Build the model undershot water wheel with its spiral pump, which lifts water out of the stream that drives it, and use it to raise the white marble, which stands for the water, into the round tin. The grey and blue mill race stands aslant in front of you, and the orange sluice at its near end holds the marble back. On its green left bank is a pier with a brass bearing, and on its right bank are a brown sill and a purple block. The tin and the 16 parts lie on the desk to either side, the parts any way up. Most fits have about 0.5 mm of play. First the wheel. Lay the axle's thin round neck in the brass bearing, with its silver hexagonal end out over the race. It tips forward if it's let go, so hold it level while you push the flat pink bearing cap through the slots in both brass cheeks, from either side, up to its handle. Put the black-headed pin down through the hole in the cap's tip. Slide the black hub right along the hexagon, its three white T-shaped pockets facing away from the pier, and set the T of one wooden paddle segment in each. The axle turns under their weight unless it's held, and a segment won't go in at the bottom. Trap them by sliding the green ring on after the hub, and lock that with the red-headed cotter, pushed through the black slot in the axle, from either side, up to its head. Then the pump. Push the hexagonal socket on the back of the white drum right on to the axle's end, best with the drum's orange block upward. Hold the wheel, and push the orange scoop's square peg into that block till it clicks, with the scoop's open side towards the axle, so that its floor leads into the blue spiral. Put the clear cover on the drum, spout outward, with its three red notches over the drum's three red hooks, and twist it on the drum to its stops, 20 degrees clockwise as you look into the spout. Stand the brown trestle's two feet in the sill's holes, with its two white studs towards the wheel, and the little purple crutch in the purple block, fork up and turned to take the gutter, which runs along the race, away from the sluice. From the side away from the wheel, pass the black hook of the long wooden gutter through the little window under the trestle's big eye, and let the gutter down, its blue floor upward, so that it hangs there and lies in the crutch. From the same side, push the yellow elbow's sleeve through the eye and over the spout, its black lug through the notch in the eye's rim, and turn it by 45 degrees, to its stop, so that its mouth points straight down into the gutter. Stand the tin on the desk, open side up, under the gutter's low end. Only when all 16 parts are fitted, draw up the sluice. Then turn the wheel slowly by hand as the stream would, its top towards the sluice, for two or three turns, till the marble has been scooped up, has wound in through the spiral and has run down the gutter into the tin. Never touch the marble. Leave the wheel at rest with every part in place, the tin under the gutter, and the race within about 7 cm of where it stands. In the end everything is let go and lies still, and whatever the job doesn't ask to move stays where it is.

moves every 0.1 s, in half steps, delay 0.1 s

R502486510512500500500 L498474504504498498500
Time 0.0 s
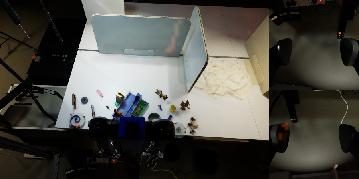C561 R543862290507599491600492497084e539758295 L454863293488599498599512488085e460758295

R504472516524498501500 L490446504506496496500
R512422502524498503500 L484400500512494492500
R519382475514500508500 L474364491512494488500
R529350479512500508500 L472336499518494485500e437404332
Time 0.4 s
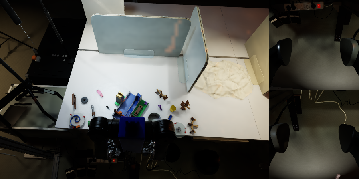C561 R542855296505600505600496496084e540753275 L454854297492600503599508493085e456753277

R540328491516500506500e549400342 L470316509522494485500e435392348
R546316501522498503500e558392358 L470304515528498487500
R540312509526494503500 L475304521532500491500
R531320517530494501500 L477312527534502495500
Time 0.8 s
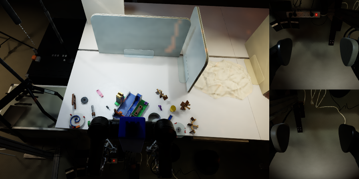C561 R548828299501598518600500494084e545740254 L450827303498598518600502499085e449739257

R531336521532496499500 L479330527534504497500
R533360529530498495500e538414447 L479360533530504499500
R533376537528498495500e537430463 L479380539528504499500
R536384559528496495500 L476388563528504501500
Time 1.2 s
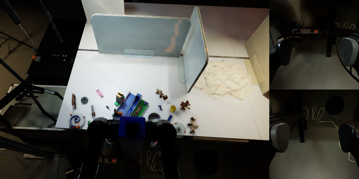C561 R552802306500593538600502495084e550727243 L447801311500592538600500499085e444726247

R538392571528498495500 L474396575526504501500
R539404589524498495500 L475410591522504501500
R541414599522498495500 L475418603520504501500
R542422617526496501500 L478428619520504499500
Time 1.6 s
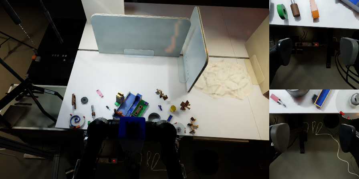C561 R558781321500585553600503495084e559724244 L442781328502585553600498499085e436725250

R538426623528496505500 L478434627520506497500
R538434627528494511500 L480444631520508497500
R534438629531494517500 L480450635518508495500
R538448629529494521500 L484460633514508494500
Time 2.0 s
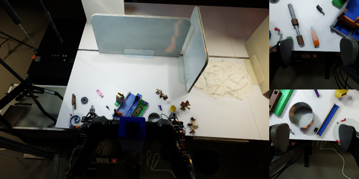C561 R562769341491575565599514498084e569732255 L440772347507580560600494496085e427734264

R536452629529494523500 L484464635514508494500
R535460609525496519500 L488468632514508492500
R529464591522498515500 L486468632512508490500
R520480551512498508500 L489470610510508492500
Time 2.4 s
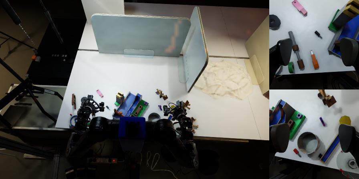C561 R566762361476561576595531505084e577738270 L438767371516575565599486492085e420742286

R511492522 L489472590510504496500
R506498506 L496484550504502498500
R504500502 L497494520
R504502502
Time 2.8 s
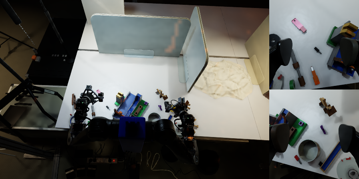C561 R567760366474557578594533507084e579739274 L437762385520571568598482489085e419743300

R504502502 L498504498
L500504496
L500504496
L500502498
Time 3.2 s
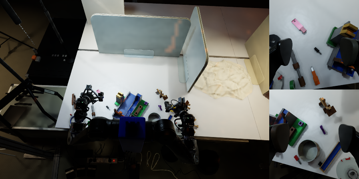C561 R568760366474557578594532507084e579739274 L437762385521571568598482489085e419743301

hold
hold
hold
hold
L494520490498496502460
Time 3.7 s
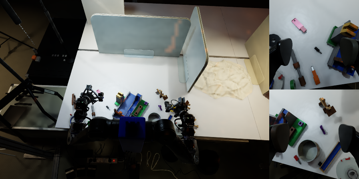C561 R568760366474557578594532507084e579739274 L437762385521571567598483488085e419743300

L487540480496492504460
L481572465490484506469
L479590453486480506488
L478602447484480504500
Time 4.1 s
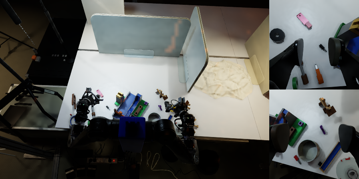C561 R568760366474557578594532507084e579739274 L432773381511575566599488497041e421744295

L478604445484480504500
L476604445482478507500
L478604445482478507500
L480600447484478506500
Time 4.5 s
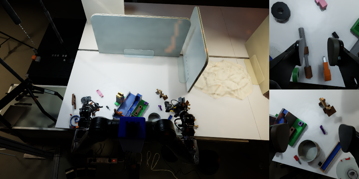C561 R568760366474557578594532507084e579739274 L427792372498581558599494512041e426747289

L480600447486478506500
L487582456488482504500
L491566462490486502500
L495534482496492502500
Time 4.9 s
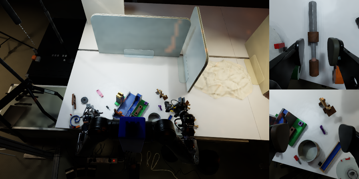C561 R568760366474557578594532507084e579739274 L423806364488585551597499523041e431749286

L500514492
hold
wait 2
L500516510
L497532518
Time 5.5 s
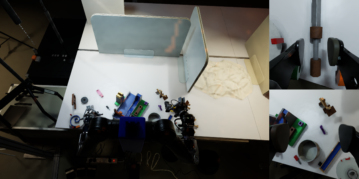C561 R568760366474557578594532507084e579739274 L422810362486586550597501526041e433750287

L499536520
L499528522
L499522520
L499520518
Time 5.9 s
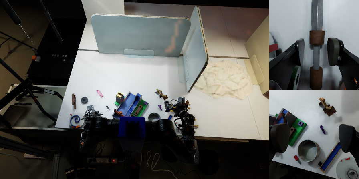C561 R568760366474557578594532507084e579739274 L421816365486586549596501526041e434752290

L500510514500500498472
L502504508500500498472
L502498506502500500483
L502500504502500500487
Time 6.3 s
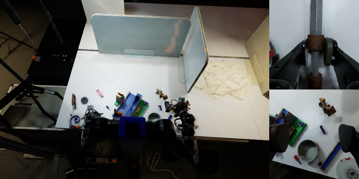C561 R568760366474557578594532507084e579739274 L421818367486586549596500526026e434752293

L502500502500500498487
L502500502500500498487
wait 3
L500474500502502502490
R500500498 L502450500
L512436508510514510490
L516436512517524517490
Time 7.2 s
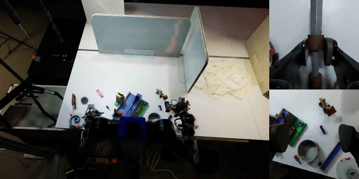C561 R568760366474557578594532507084e579739274 L424811368488584552597500523026e433751290

R482488503510492494460 L534442513523536525490
R462474507518482487460 L547446517527544529490
R432456514529470483461 L555450516529548527490
R416448517535462479480 L555448516529548527490
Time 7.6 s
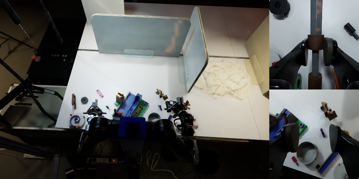C561 R564757367472553580595525517045e579739275 L430801372488573567599515501026e431749286

R409440519539458477492 L553448516527546529490
R411438519541458477500 L555446518529546529490
R411440519541458477500 L557446518529548529490
R411444519541458477500 L557446518529548529490
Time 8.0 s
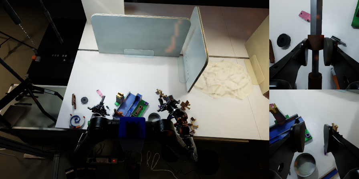C561 R548747370457538582589500546032e578741279 L441791376499556583590537476026e428747285

R409452521541456477500 L555446520529548529490
R409458521541456477500 L555444520529548529490
R411472521541458479500e508506562 L555440524531548529490
R411482521541458479500e510502566 L555438526533548529490
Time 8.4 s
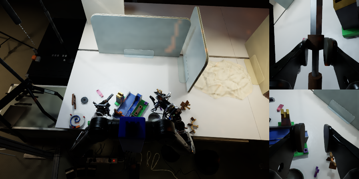C561 R531739373439525575569469566032e578744288 L452781380517542589569560459026e423744287

R415506519537458475500 L555438526533546529490
R415512521539458475500 L555438526533546529490
R413522521539458479500e494502574 L555438524531548527490
R411530519537458479500e501492582 L553438526531548529490
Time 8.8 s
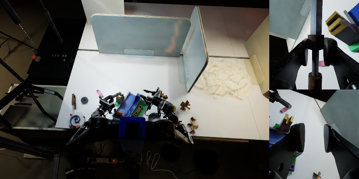C561 R512741377421517559538437568032e577746302 L464769385542528586537582455026e418742295

R415540519537458475500 L543446523529540525490
R417542523539458475500 L537452521525532519490
R413542523539458477500 L518472511512516510490
R411542523539458477500e465488593 L506484506506506502490
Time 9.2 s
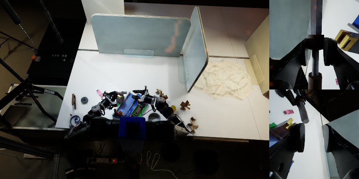C561 R499750379411519542509418557032e575745315 L471762388556523580517591462026e416740302

R425532518533466481500e466486581 L500494500
R439522518527472483500
R464506511516484494500
R482496507506494500500
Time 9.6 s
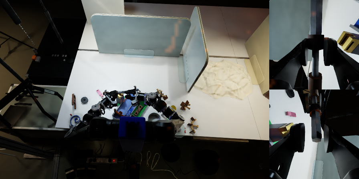C561 R486758383407525527486408537032e570743328 L472761388557522579516591463026e415740303

R494496500
R494498498
R496498498
R496498498
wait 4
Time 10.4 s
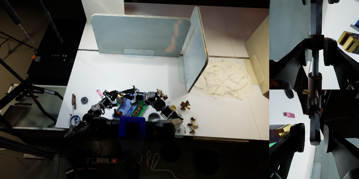C561 R485757383407524526487408537032e568743330 L472761388557522579516592463026e415740303

hold
R486504510
R475510519500500498500
R469510519
R470506515
R472506511
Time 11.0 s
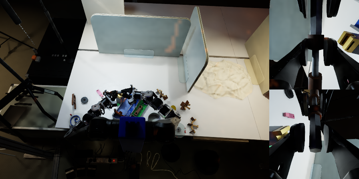C561 R481759386407525526486408537032e564743332 L472761388557522579516592463026e415740303

R472506511
R482504507500500498475
R492502504500500500475
R500500502500502500486
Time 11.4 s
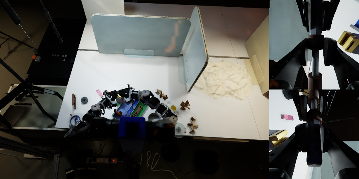C561 R477760387406525525486408537018e561744334 L471761388557522579516592463026e415740303

R502502502500502500489
R502502502500502498489
R502502502500502498489
hold
R502502504
R502502504
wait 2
R502500500 L500500500500500500514
L500500500500500500513
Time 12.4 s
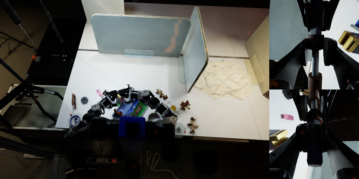C561 R477760387407525527485408537018e560744334 L471761388557522579516592463028e415739302

L485496482500498500510
R500496494 L471492465
R500498496 L457492457490492494500
R500498498 L449496460482486489500
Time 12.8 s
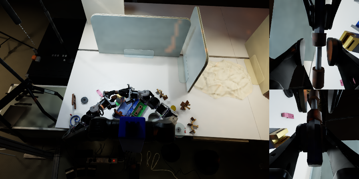C561 R477760387407526527485408537018e560744334 L469758385558520579518591464038e413737300

L449498480473474483500
L454504495465468475500
R506510500488508506490 L460500503465466471500
R510518500476514513490 L458498505465464471500
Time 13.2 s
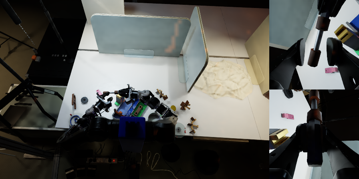C561 R477760387407525527486408538018e560744333 L461757382548527584540578452038e410733294

R514532502465524517490 L458500505465464469500
R518542501455530521490 L460502505465464469500
R516544500451532524490 L460504507463464469500
R516544498451532524490 L460504507465464469500
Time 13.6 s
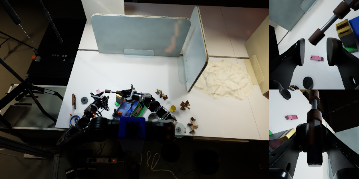C561 R480765388409521536505420559018e559748328 L453757382534540585568552448038e410733292

R516544498453532525490 L458506509465464469500
R516544498453532525490 L460506511467464469500
R516546496451532524490 L458508511467464469500
R516542496451532524490 L458510511467464469500
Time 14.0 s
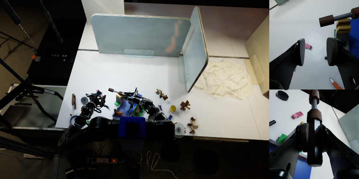C561 R485773389416521551535450579018e555753319 L446759383525556579590517459038e411735294

R512534496461526521490 L456512511465462469500
R508528496469522517490 L456512511465462467500
R502518496482512511490 L464508513473470473500
R496506496492504504490e506498504 L470506511477476481500
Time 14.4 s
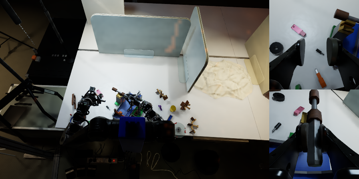C561 R487779389422524558552471581018e551755313 L439762384522568570598489481038e412737298

R496500498e512496510 L482504507488486488500
R496502496 L492500504496494496500
R500496504
R498494502
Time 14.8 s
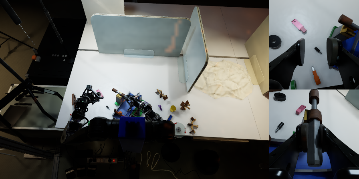C561 R487780388423525558553474581018e552755313 L437762385521571568598484487038e412737300

R498496500 L498504498
L498504498
hold
hold
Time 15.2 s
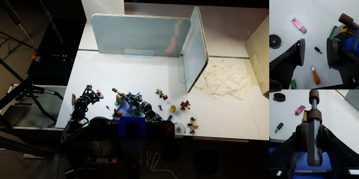C561 R487779388422524558553474581018e552755313 L437763385521571567598483487038e412737300

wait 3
R504506502
R508512504
R508510504
R506510502
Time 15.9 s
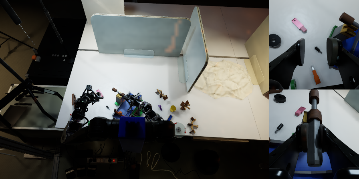C561 R487779388422523558552474581018e552755314 L437763385521571567598483488038e412737300

hold
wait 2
R498506498
R496510498
R496508496
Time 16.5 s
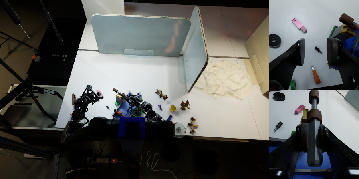C561 R488781388422524558552473581018e552755314 L437763385521571567598483488038e412737300

R496504498
R496500498
R496502498
R496500498
R496500498
hold
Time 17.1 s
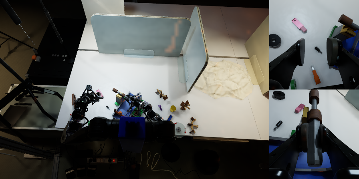C561 R488781388422524558552473581018e552755314 L437763385521571567598483488038e412737300

hold
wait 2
R500506500
R500512500
R500516500
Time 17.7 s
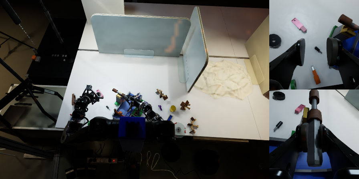C561 R487782388422524558552473581018e552755314 L437763385521571567598483488038e412737300

R500516500
R500508502
hold
R500494504
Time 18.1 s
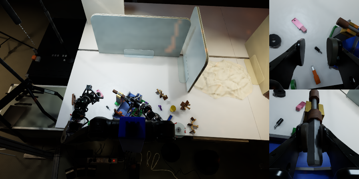C561 R487785388422525558552474581018e551755314 L437763385521571567598483488038e412737300

R500494504
R500496502
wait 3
R500510502
R500518502
R498528500
R498530498
